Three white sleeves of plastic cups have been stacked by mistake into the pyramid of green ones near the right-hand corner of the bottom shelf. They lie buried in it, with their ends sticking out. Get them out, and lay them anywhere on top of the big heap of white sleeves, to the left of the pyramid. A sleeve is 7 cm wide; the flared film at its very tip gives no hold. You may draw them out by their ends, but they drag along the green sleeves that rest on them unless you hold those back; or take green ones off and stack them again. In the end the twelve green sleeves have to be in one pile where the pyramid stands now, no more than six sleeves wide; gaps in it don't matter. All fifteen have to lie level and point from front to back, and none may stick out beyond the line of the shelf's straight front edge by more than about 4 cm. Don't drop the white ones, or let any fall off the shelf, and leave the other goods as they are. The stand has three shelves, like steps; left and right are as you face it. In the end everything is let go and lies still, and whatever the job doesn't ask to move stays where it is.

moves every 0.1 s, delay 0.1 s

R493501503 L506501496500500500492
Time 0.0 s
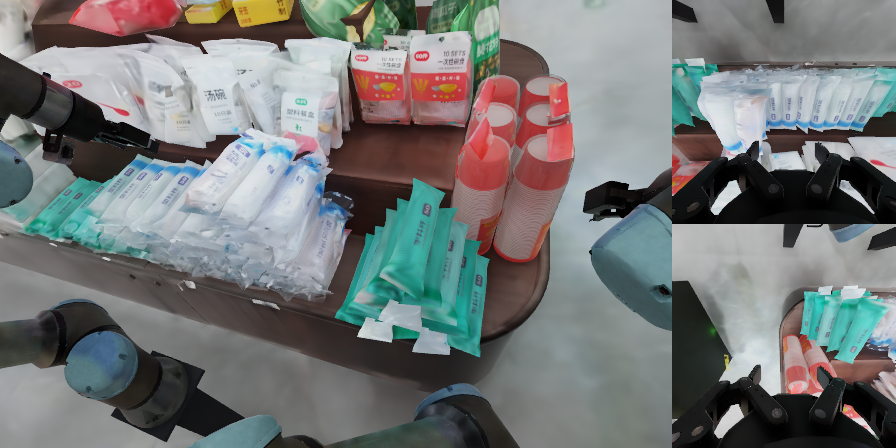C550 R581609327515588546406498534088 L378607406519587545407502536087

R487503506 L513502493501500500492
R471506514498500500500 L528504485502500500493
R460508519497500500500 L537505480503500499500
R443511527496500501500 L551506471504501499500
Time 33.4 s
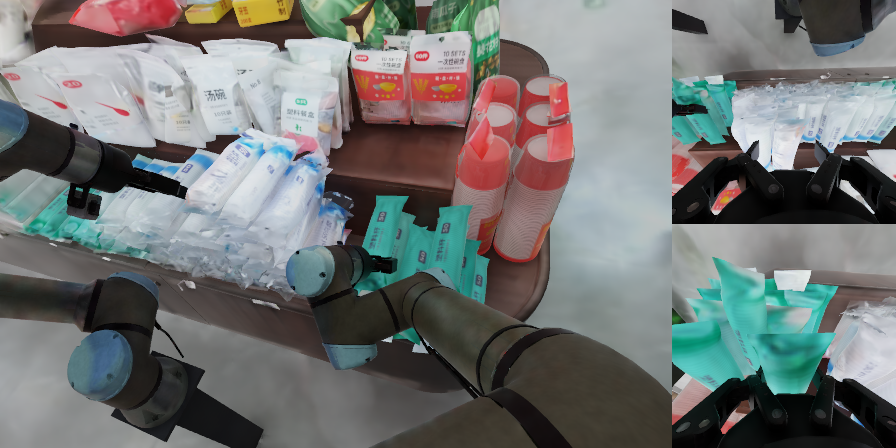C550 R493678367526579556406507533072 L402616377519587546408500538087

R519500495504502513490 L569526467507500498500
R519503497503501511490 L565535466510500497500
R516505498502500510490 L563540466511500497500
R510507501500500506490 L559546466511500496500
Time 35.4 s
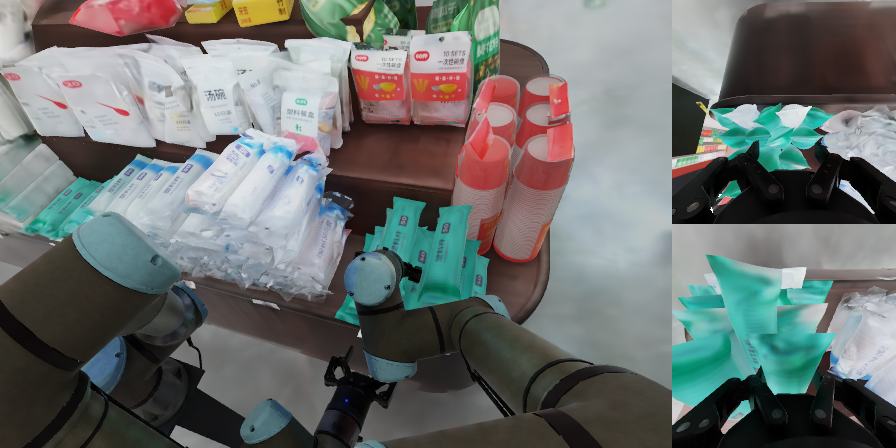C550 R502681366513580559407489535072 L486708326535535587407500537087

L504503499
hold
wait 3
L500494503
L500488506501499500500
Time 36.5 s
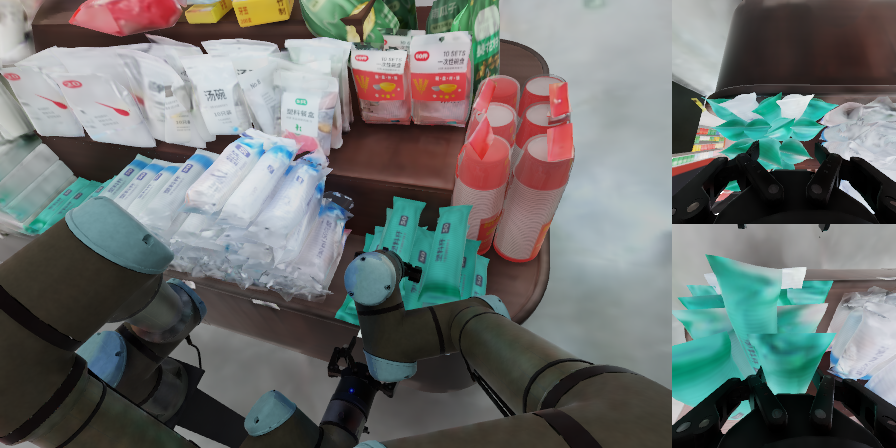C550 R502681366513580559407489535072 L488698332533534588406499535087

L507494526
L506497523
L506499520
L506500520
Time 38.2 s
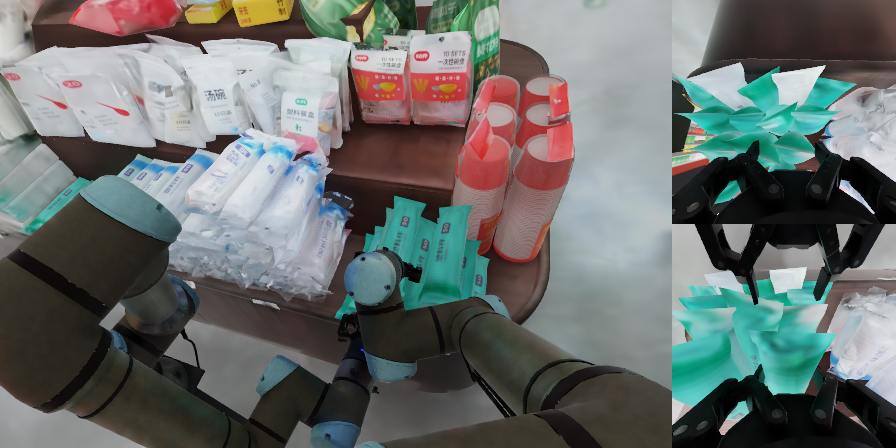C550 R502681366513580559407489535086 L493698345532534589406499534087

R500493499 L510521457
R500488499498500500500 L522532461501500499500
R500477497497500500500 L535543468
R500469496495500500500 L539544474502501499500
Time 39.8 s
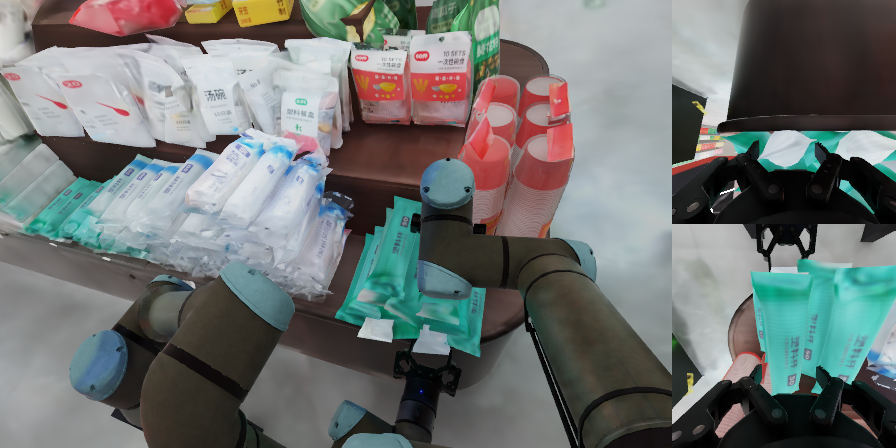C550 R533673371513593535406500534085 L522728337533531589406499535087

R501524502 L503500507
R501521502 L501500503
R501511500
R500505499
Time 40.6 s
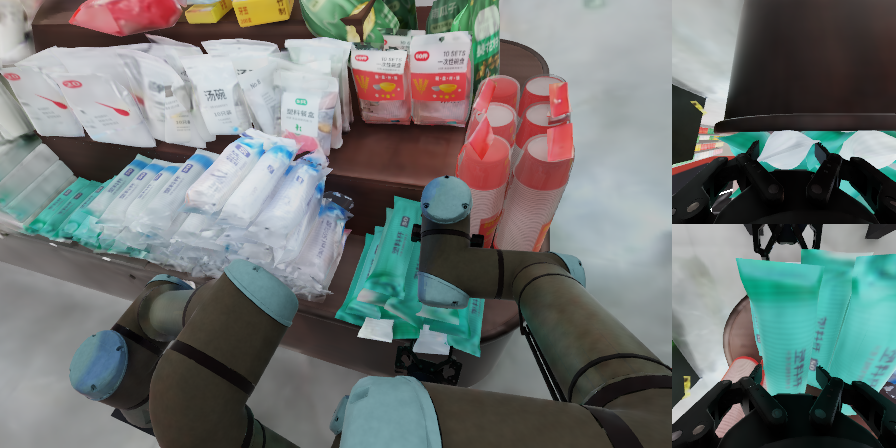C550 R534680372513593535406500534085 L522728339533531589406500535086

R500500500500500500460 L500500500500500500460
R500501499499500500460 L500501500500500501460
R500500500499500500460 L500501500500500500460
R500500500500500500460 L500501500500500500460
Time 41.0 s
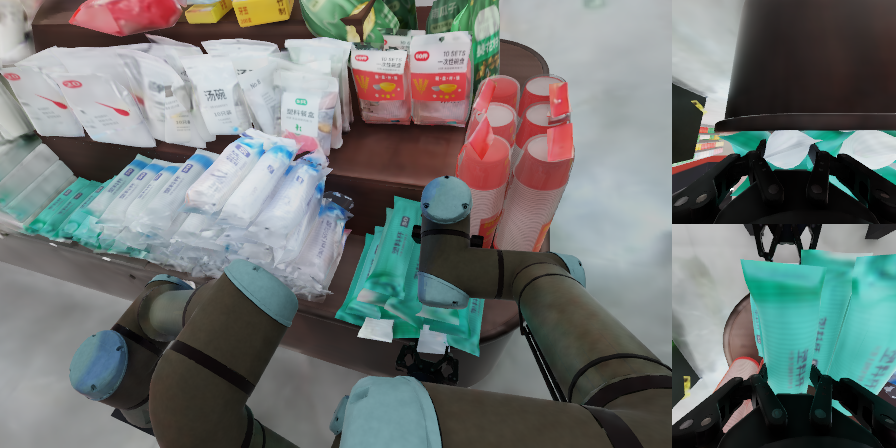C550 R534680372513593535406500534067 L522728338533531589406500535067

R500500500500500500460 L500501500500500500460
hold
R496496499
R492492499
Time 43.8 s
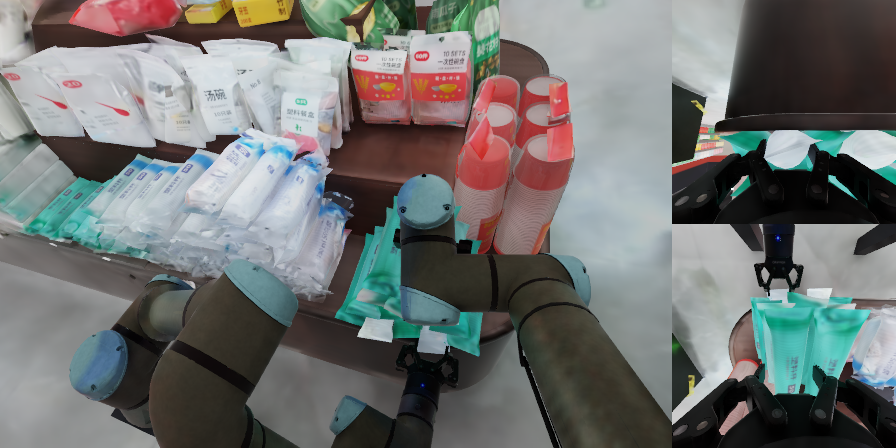C550 R522665352513593535406500534077 L522728338533531589406500535067

R485510424
R486522428
R494549455500500498500
R500567479
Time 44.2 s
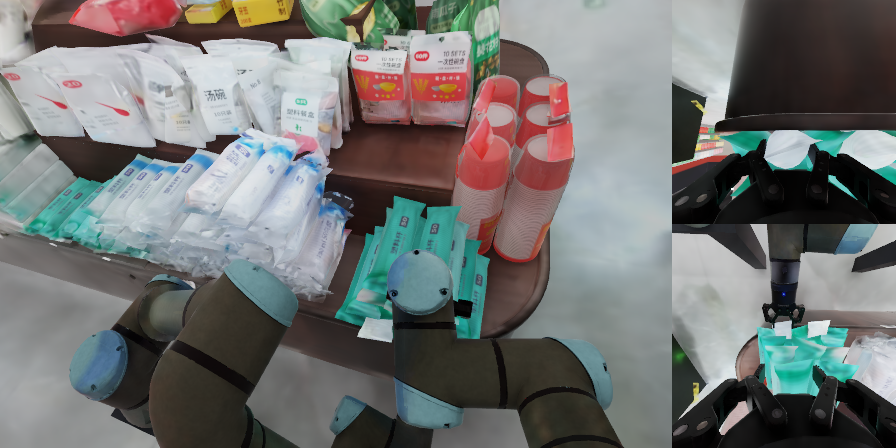C550 R516673327513593535406501534077 L522728338533531589406500535067

R504575500500500497500
R504570503
R505560506500500498500
R506554507
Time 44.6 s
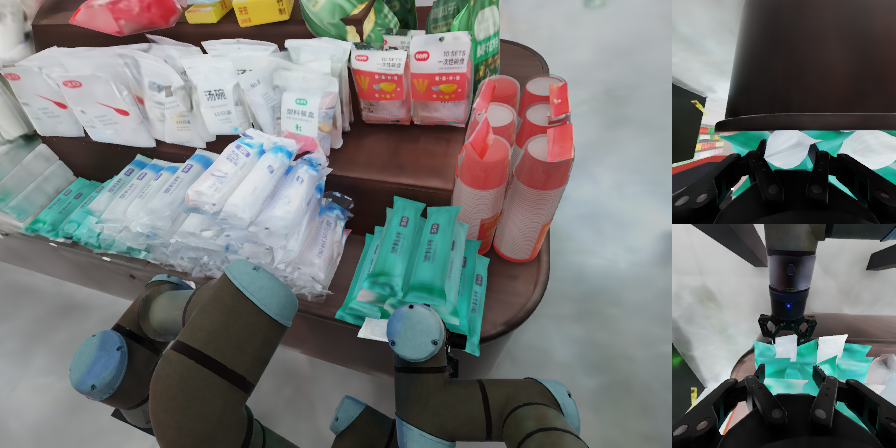C550 R518699328516592536406503534077 L522728338533531589406500535067

R506540512500500498500
R507531516
R506519517
R506514515
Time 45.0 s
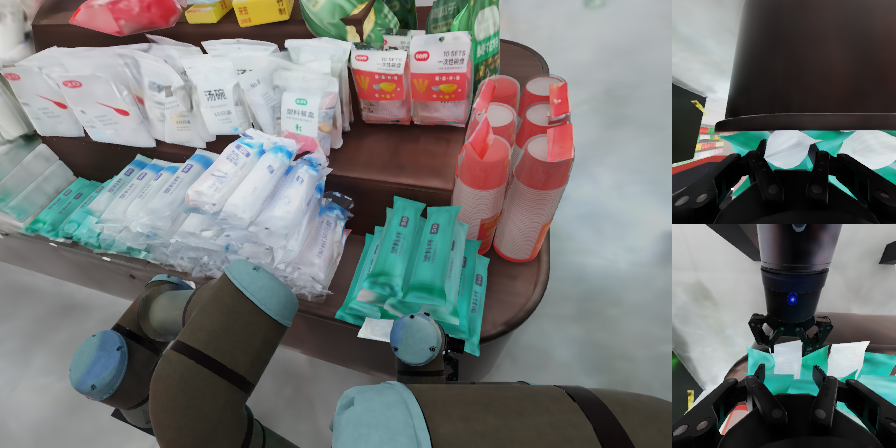C550 R520712333517592535406505534077 L522728338533531589406500535067

R503507509
R501503504
hold
hold
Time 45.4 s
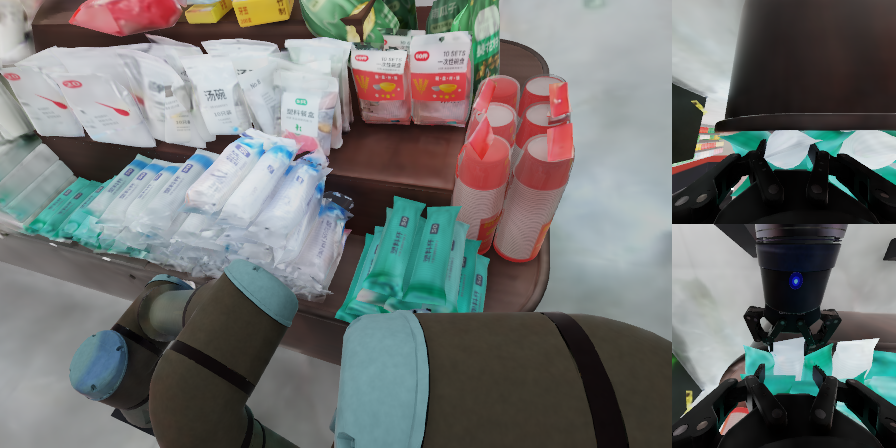C550 R521714335517592535406505534077 L522728338533531589406500535067

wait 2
R500499501500500500479
R500499500500500500479
R500500500500500500480 L498501496
L496501491
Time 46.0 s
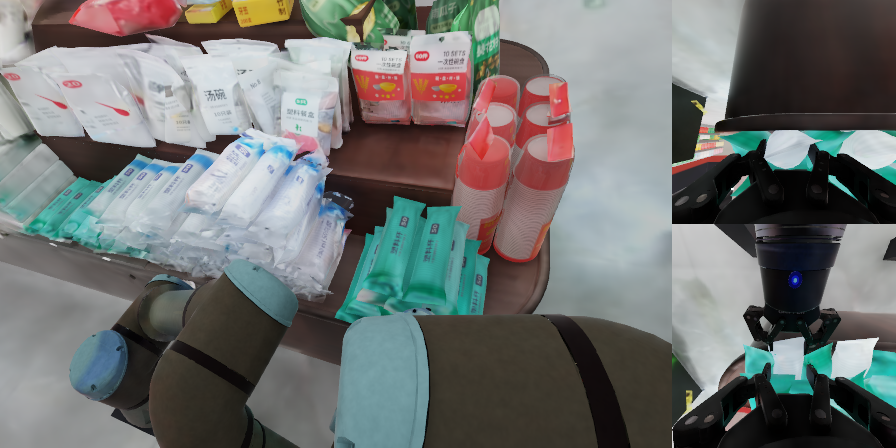C550 R521713335517592535406505534056 L522728338533531589406500535067

L493501480
L490500471
L486500461
L485499457
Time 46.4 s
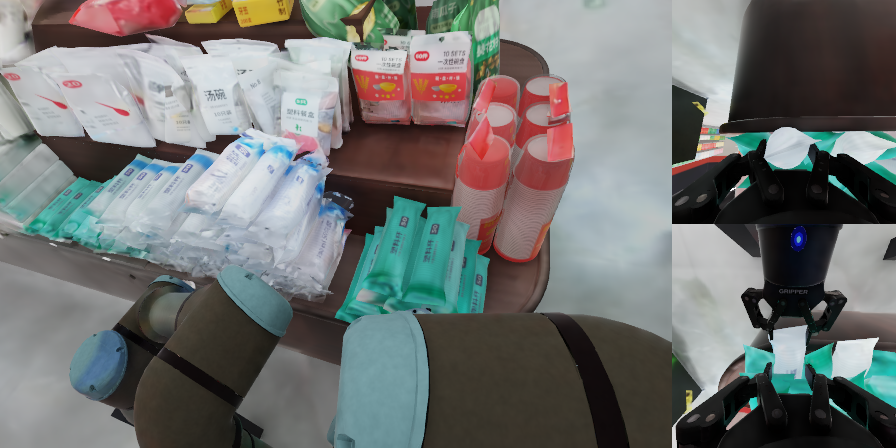C550 R521713335517592535406505534056 L518728329533531589406499535067

L485499454
L486499453
L486499453
L486499453
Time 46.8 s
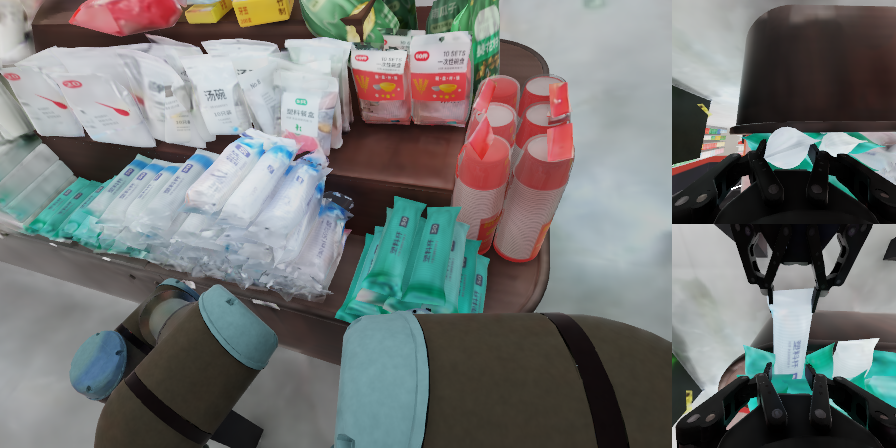C550 R521713335517592535406505534056 L512729313533531589406499535067

L485498453
L485498453
L485499453
L485499453
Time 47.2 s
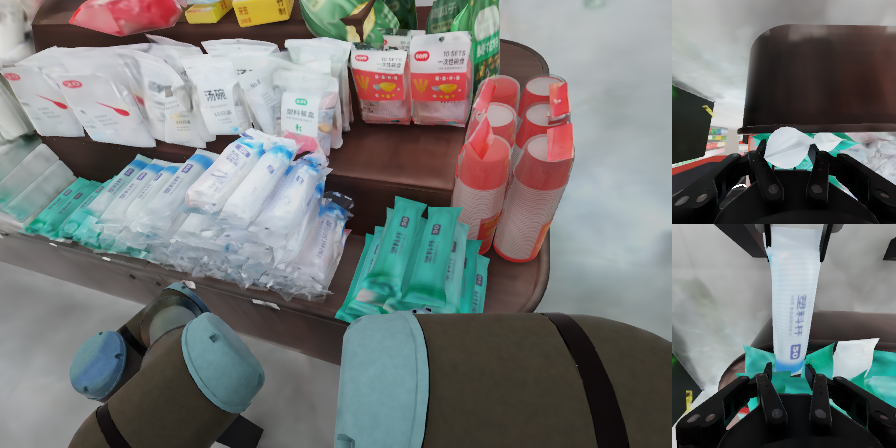C550 R521713335517592535406505534056 L506728296533531589406499535067

L485500453
L484500453
L486501457
L487501461
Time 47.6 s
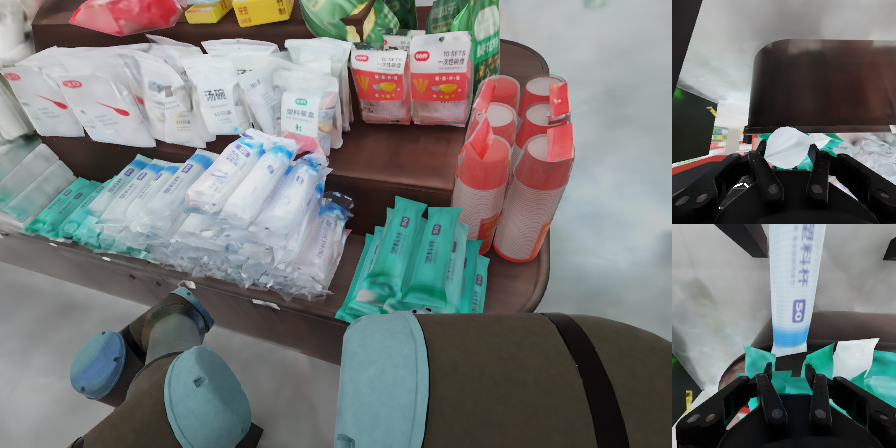C550 R521713335517592535406505534056 L500728279533531589406499535067

L491501471
L493500479
L497500490
L499500496
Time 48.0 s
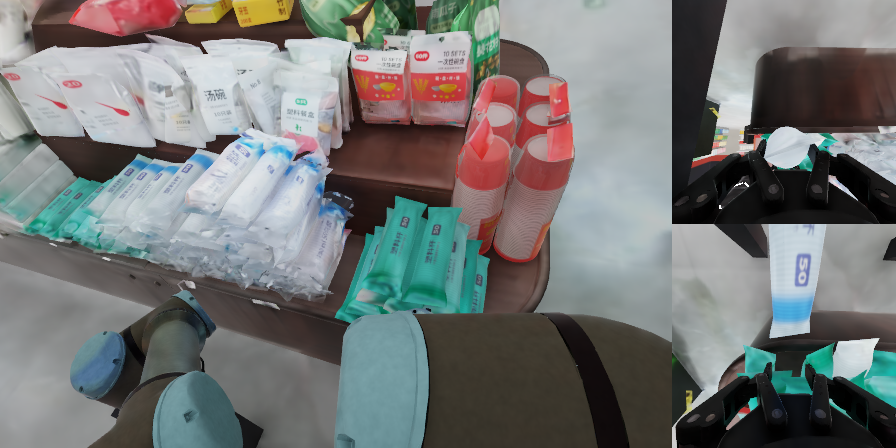C550 R521713335517592535406505534056 L497728271533531589406499535067

hold
hold
R497495492500500502500 L496495501
R494490483 L492490502
R492478474500500504500 L481475506
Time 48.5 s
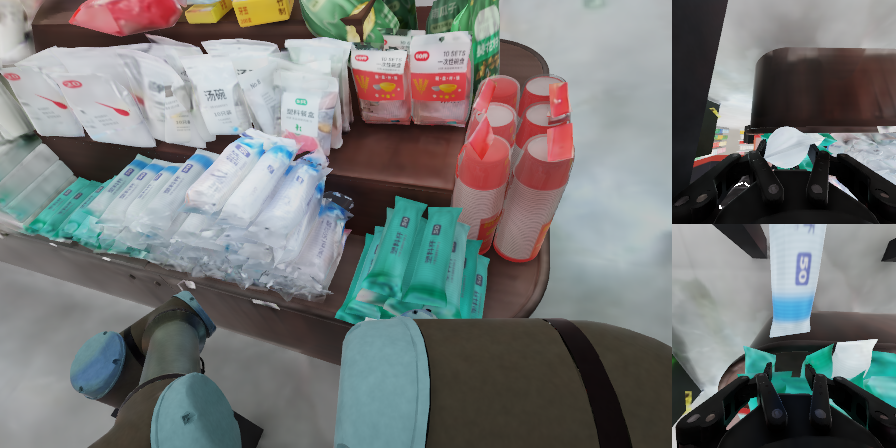C550 R520712332516592535406503534056 L495726271533531589406499535067

R492471471500500504500 L474465508
R498457480500501503500 L463450512498500500490
R504450489 L458444513
R510438497 L454438515
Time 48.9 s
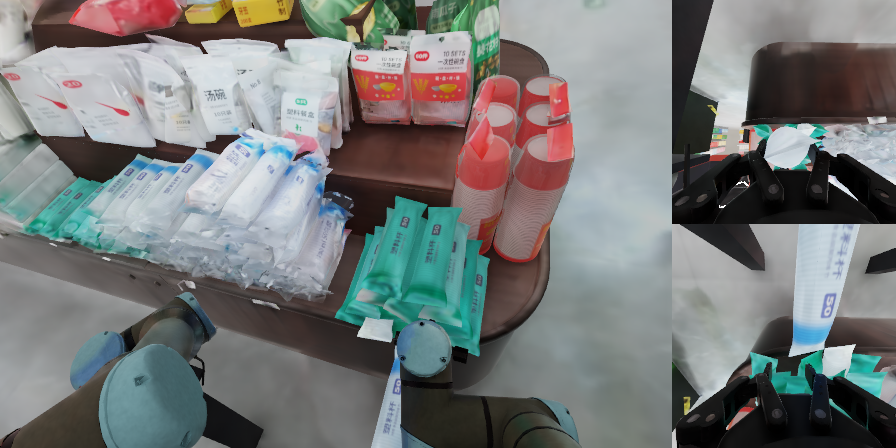C550 R519698324513593534406500534056 L483710276533532589406500535067

R511433496 L454438515499500500490
R509424498 L454437516
R506420499 L454438517498500500490
R491425510 L457438521498500500490
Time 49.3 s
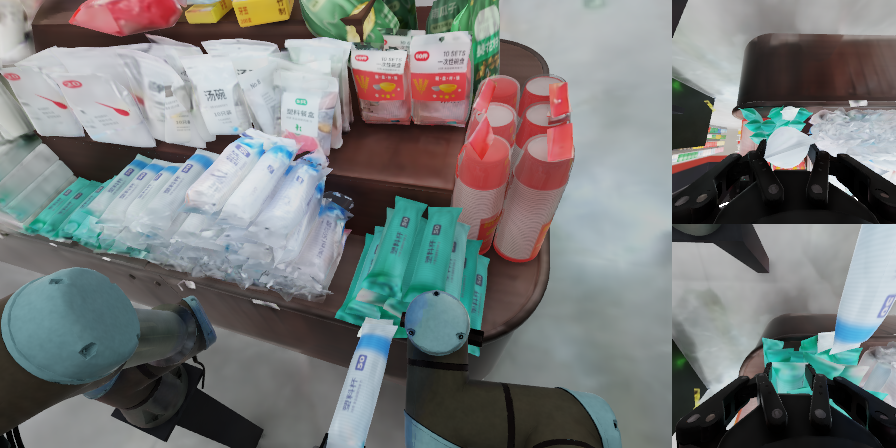C550 R522672323513593535406500534056 L466687282533533589406500535067

R478433519 L459438526497501500490
R472456522 L465439534
R478472517 L469440539498502501490
R488491508 L476443546498503501490
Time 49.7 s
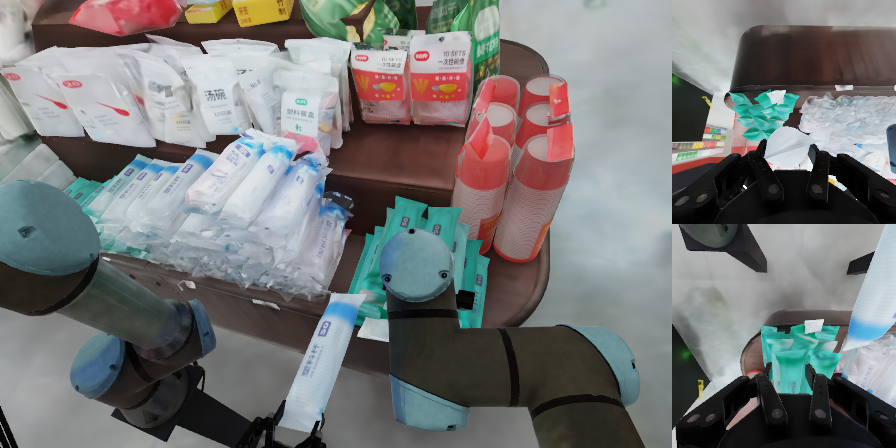C550 R514653330513593535406500534056 L453665294534535587407500536067

R496496503 L480444551498504501490
L488448557498505500490
L493451561498505501490
L498455564498505501490
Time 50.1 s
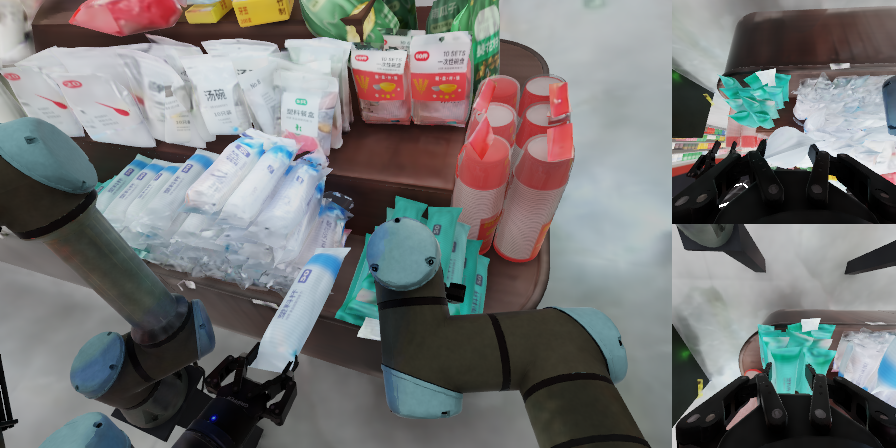C550 R513652331513593535406500534056 L448645314538538584409500541067

L499456565498505501490
L500456566499505500490
L499455566498505500490
L499458563499505501490
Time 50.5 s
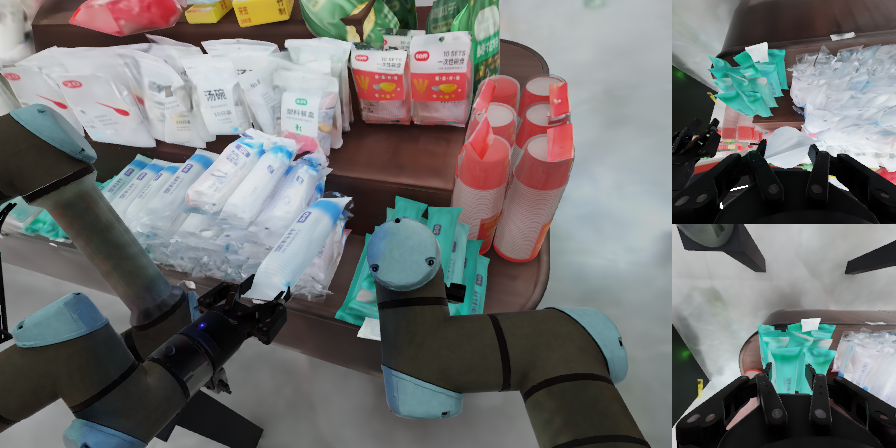C550 R513652331513593535406500534056 L448629338543540581412500547067

L499459560498505501490
L499465551499505500490
L498469545499504500490
L496476536499504500490
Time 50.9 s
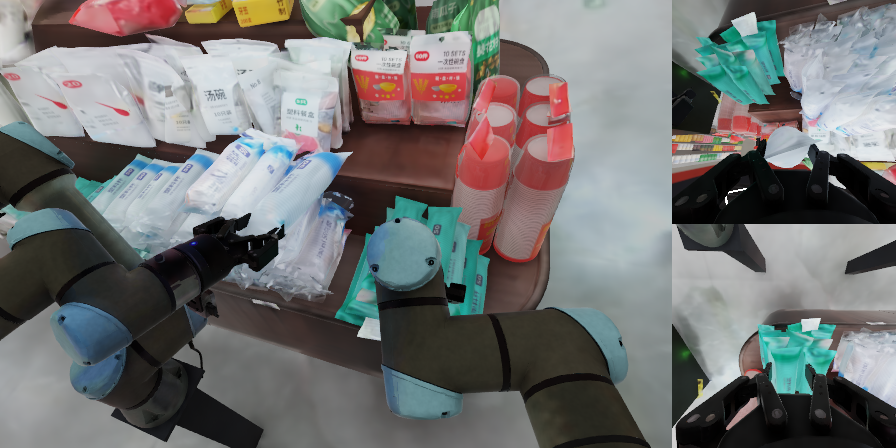C550 R513652331513593535406500534056 L448615358548542577415500553067

L495479534499504501490
L494482530499505500490
L493483528500505500490
L491484526500505500490
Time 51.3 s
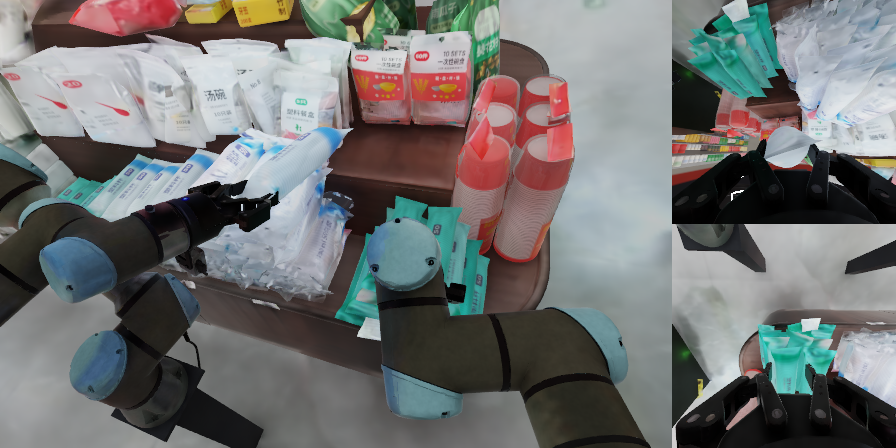C550 R513652331513593535406500534056 L447608369552543574418500558067

L490484526500505501490
L488485526499506501490
L486485526499507501490
L482486526499509500490
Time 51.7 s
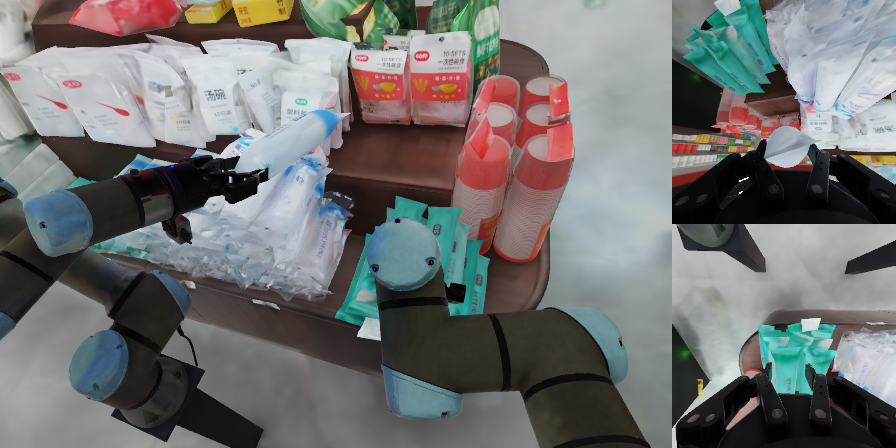C550 R513652331513593535406500534056 L443602378557544569423500564067

L479486527500511500490
L475488525500512500490
L473489524500512501490
L464491522500510501490
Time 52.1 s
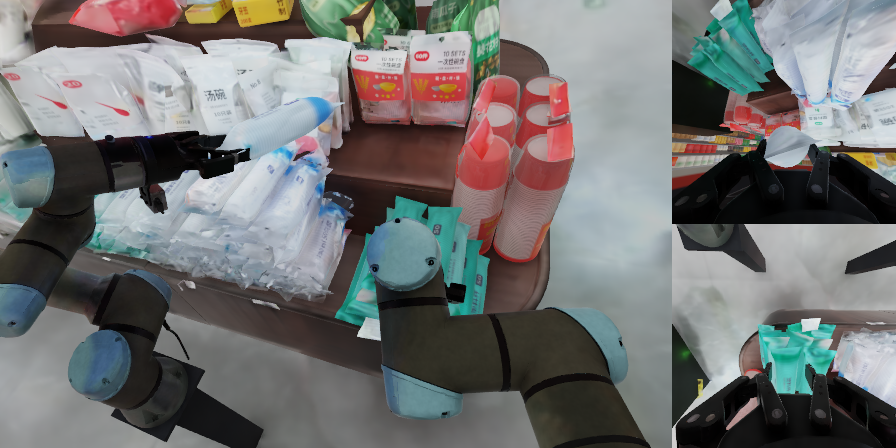C550 R513652331513593535406500534056 L434598388567545560433500574067

L457490521500508500490
L443492519500503500490
L434493518
L425496515500495500490
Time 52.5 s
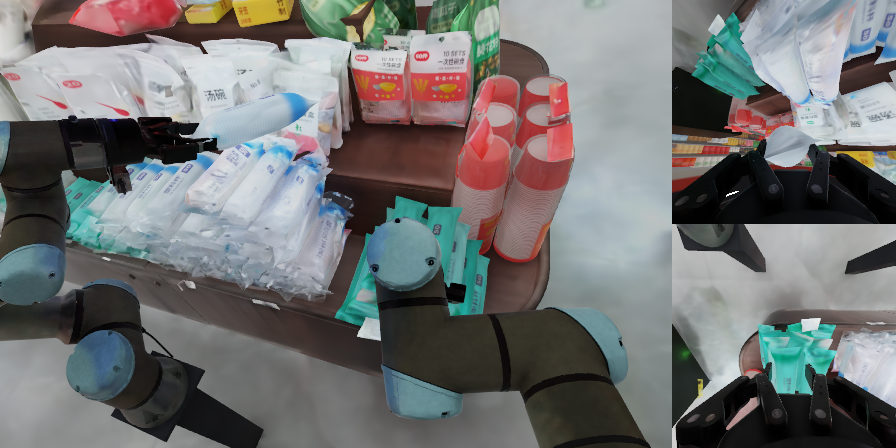C550 R513652331513593535406500534056 L415596396570546555438500579067

L422497514500493499490
L423499512500491499490
L424500512500491500490
L426502513501489500490
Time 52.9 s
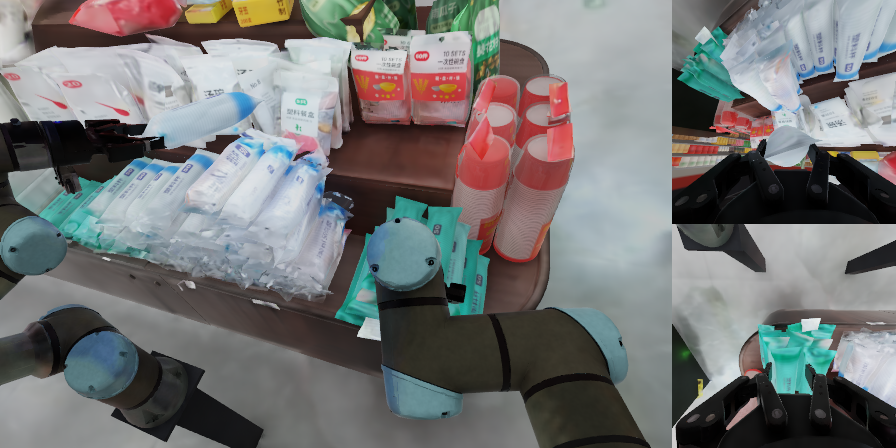C550 R513652331513593535406500534056 L387596401564546561431501572067

L423505516501488500490
L424512521501486500490
L425517523500485500490
L429525525500484500490
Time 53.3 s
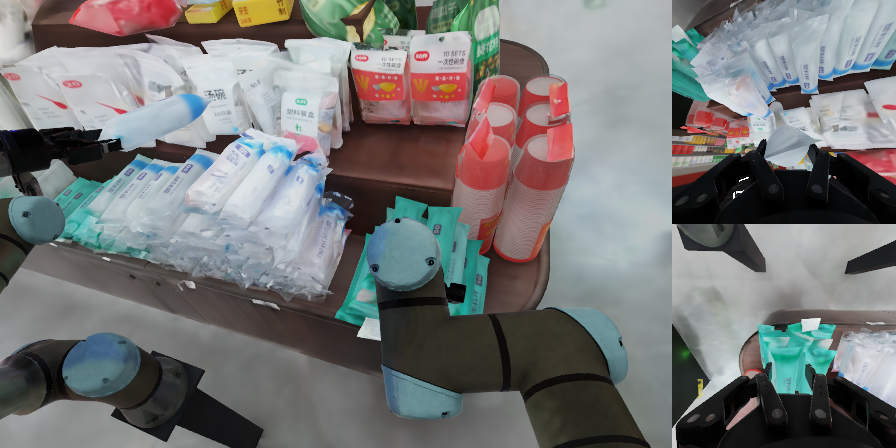C550 R513652331513593535406500534056 L360599408553545572419500559067

L431532526500483500490
L442546524500485500490
L450556521500487500490
L467569513500491500490
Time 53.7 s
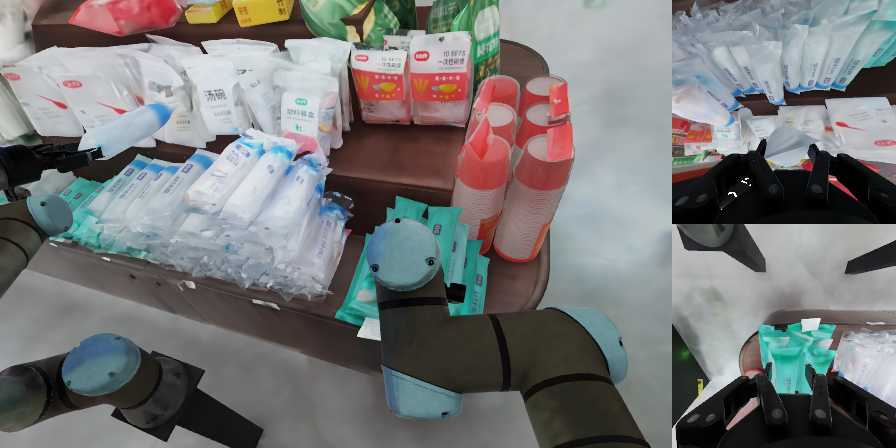C550 R513652331513593535406500534056 L338615418538545581410500543067

L478574508500494500490
L491574503
L496570501
L500554500
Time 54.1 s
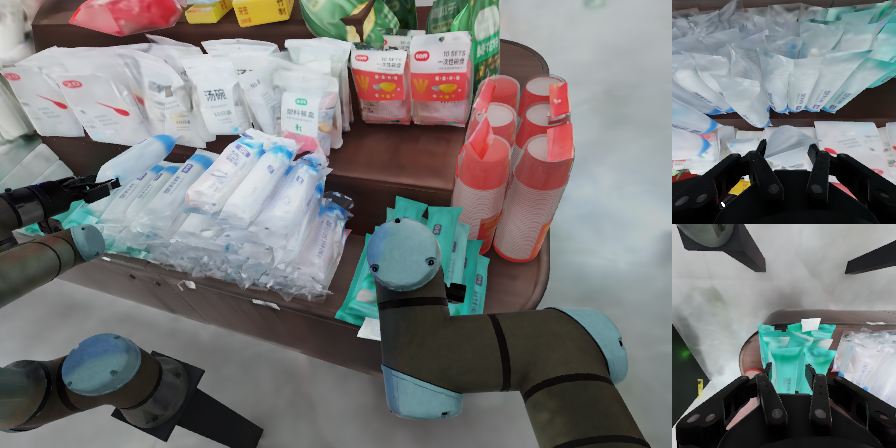C550 R513652331513593535406500534056 L332641420534545583408500538067

L500542500
L500529500
L500526500
L500522500
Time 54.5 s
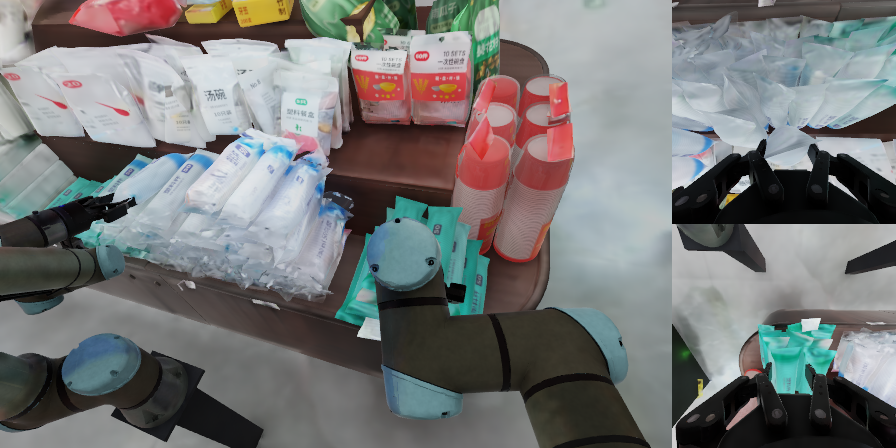C550 R513652331513593535406500534056 L332654420534545583408500538067

L500522500
L500519499
L500517500
L500510500
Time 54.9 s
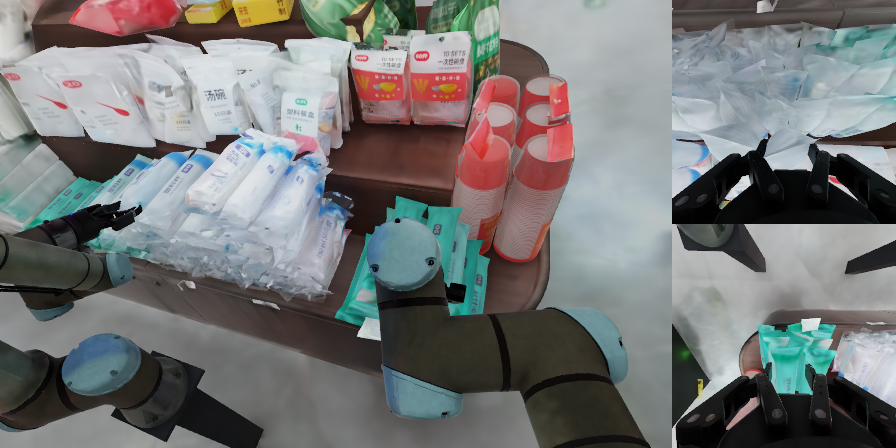C550 R513652331513593535406500534056 L332661420534545583408500538067

L500505500
hold
hold
L500500500500500500514
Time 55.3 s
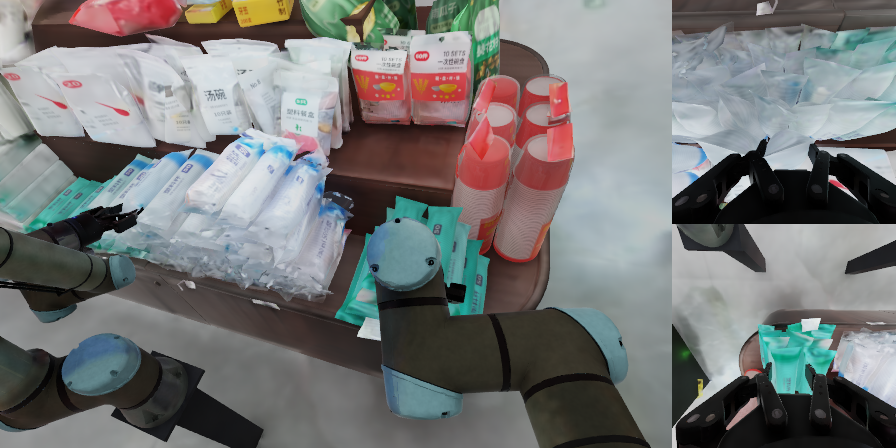C550 R513652331513593535406500534056 L332663420534545582408500538067

L500499500500500500513
L500499500500500500513
L500499500500500500509
L498495495
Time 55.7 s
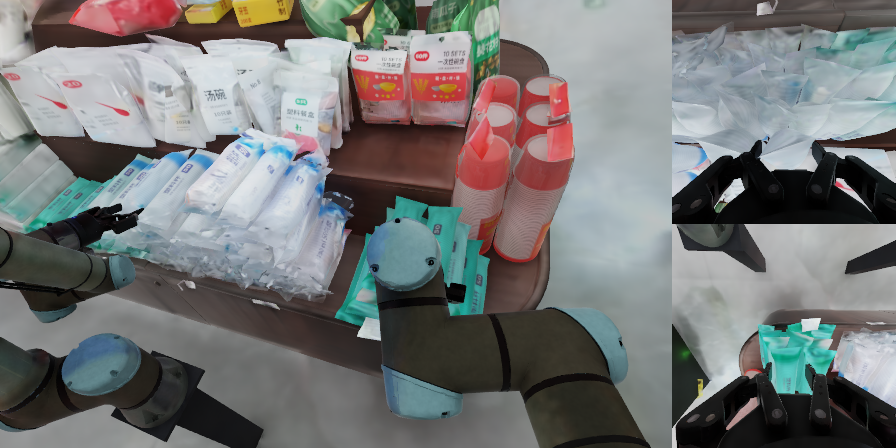C550 R513652331513593535406500534056 L332662420534545582408500538080

L496490489
L493480480499500500500
L492475475498500501500
L497471476496500502500
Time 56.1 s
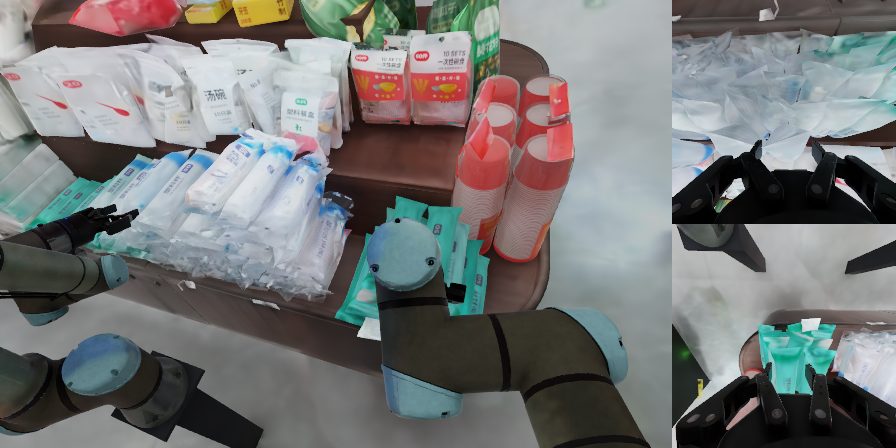C550 R513652331513593535406500534056 L330657414534547582408501538079

L503471482494500503500
L508470488491500504500
L511470489490500504500
L513468489489500505500
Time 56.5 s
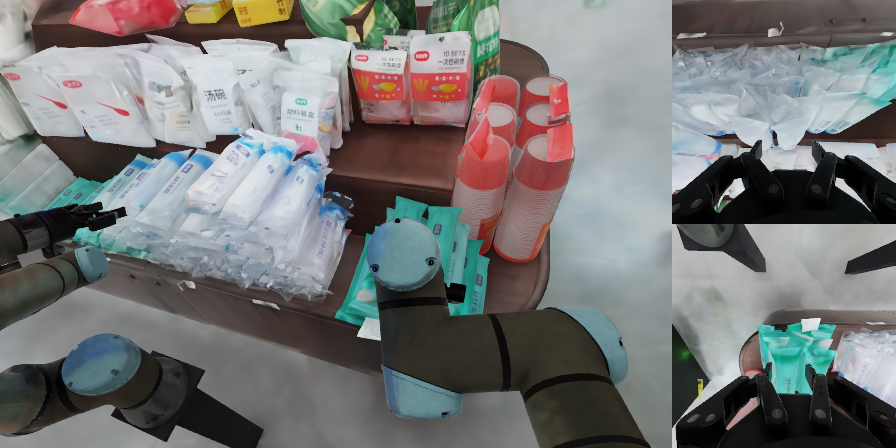C550 R513652331513593535406500534056 L332647408532556576408500538079

L514467489488500505500
L517462488487500506500
L519460487486500505500
L526457483485500506500
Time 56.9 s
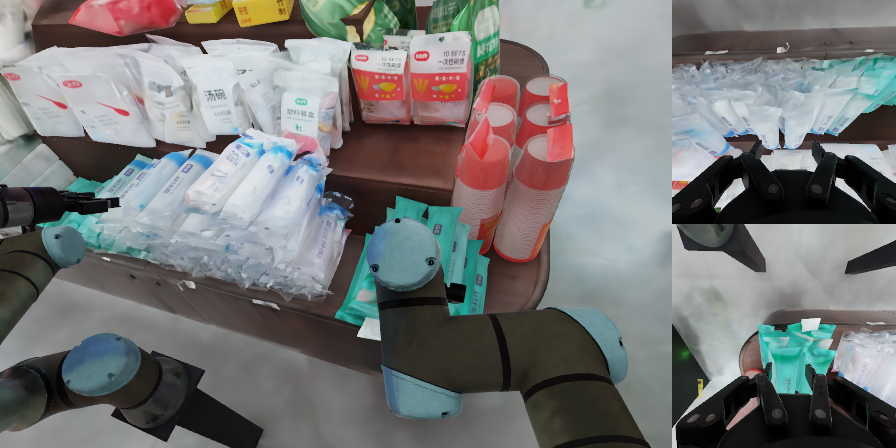C550 R513652331513593535406500534056 L338634404527570566408500538079

L532457481484500506500
L544459478485500506500
L551463478487500505500
L555472479491500504500
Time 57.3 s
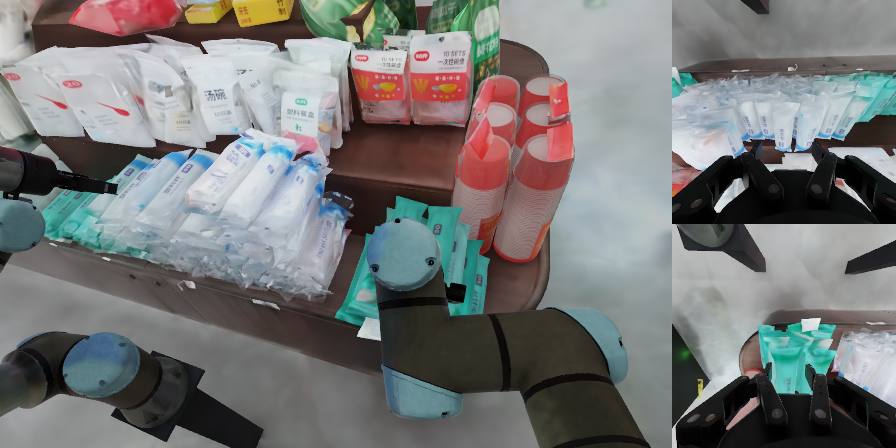C550 R513652331513593535406500534056 L353619396521584550407500538079

L555479481493500503500
L556487482496500502500
L557490482497500501500
L559494480
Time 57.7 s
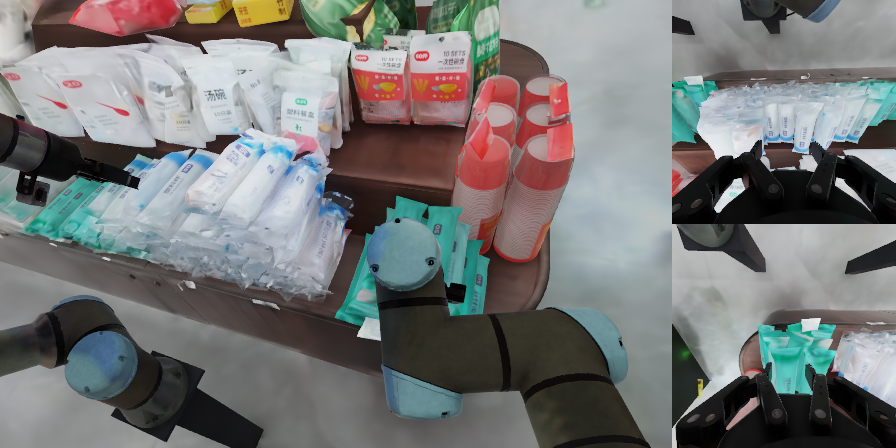C550 R513652331513593535406500534056 L373614388518588544407500538079

L560496479
L565502475
L568507473502500499500
L570516470504500498500
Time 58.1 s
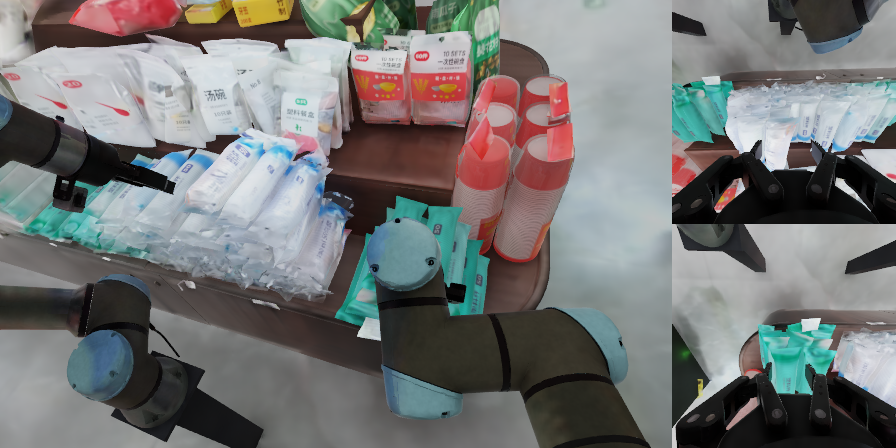C550 R513652331513593535406500534056 L397614379518588544407500538079

L570521469506500498500
L567530467507500497500
L565534466509500497500
L560541466510500496500
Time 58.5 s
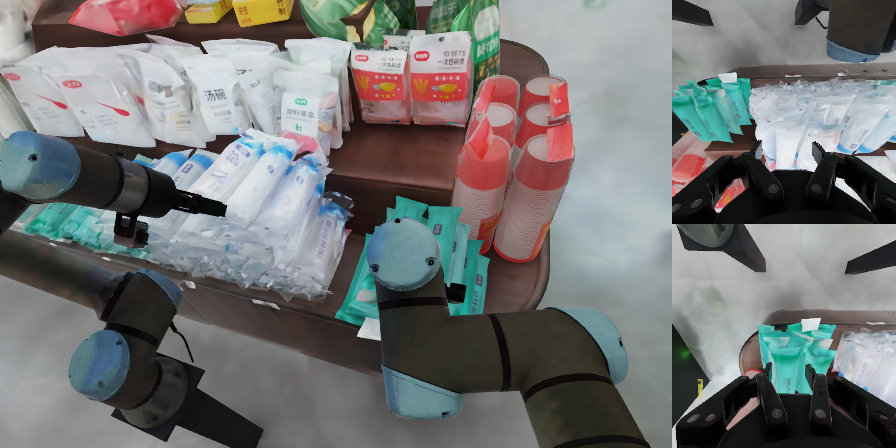C550 R513652331513593535406500534056 L421624367522583552407501538079

L558545467510500496500
L552552468510500496500
L548556468510500497500
L541562470510500497500
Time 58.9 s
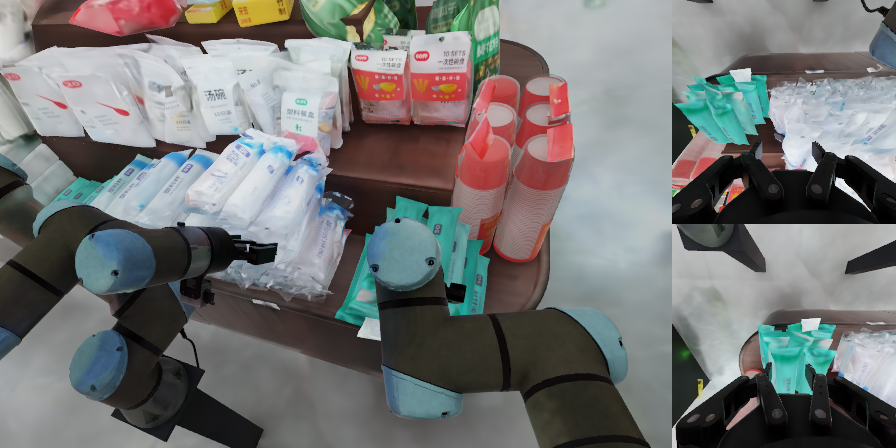C550 R513652331513593535406500534056 L441642354526574562407500538079

L537565471510500496500
L533567472510500496500
L532568472510500496500
L531569473510500497500
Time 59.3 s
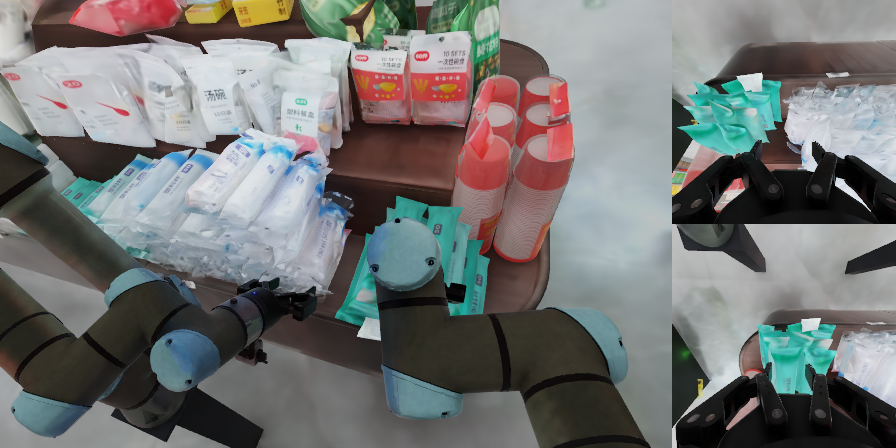C550 R513652331513593535406500534056 L454667343529564571407501538079

L530569473510500497500
L531569476510500497500
L532569479509500496500
L530562486508500497500
